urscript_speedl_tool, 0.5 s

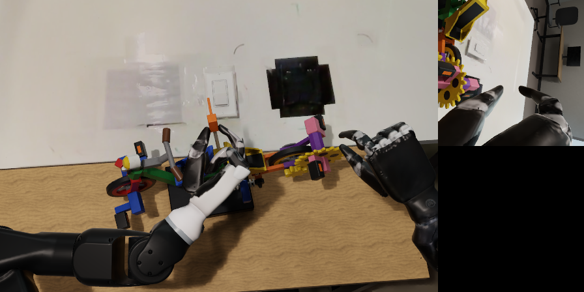R 190 792 308, -63 44 64, -17 -88 43, 18, tips 14 90 168, 13 126 188, 6 91 124, -8 97 116, -31 110 118. L -8 786 327, -17 -11 98, 98 -9 16, 13, tips -11 101 161, -12 141 168, -3 110 116, 11 112 111, 35 114 109. Camera 1118, 0 94 35, 100 0 0

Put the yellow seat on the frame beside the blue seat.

speedl(in_tool([-0.038, 0.000, -0.049, -0.25, 0.21, 0.41]), a=5) # right
rq_move(193) # right
set_thumb([0.000, 0.000, 0.000]) # right
set_index([0.000, 0.000, 0.000]) # right
set_middle([0.000, 0.000, 0.000]) # right
set_ring([0.000, 0.000, 0.000]) # right
set_little([0.000, 0.000, 0.000]) # right
speedl(in_tool([-0.016, 0.013, -0.005, 0.00, 0.10, 0.09]), a=5) # left
rq_move(255) # left
set_thumb([0.000, 0.000, 0.000]) # left
set_index([0.000, 0.000, 0.000]) # left
set_middle([0.000, 0.000, 0.000]) # left
set_ring([0.000, 0.000, 0.000]) # left
set_little([0.000, 0.000, 0.000]) # left
